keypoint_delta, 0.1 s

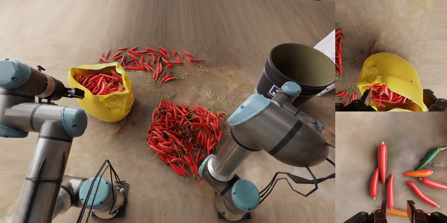R 570 933 560, -1 100 0, -82 -1 57, 36. L -374 609 484, 0 88 48, -100 0 1, 87. Camera 1031, 2 83 56, 100 -3 0

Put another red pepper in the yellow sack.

R513503497497500503504501498
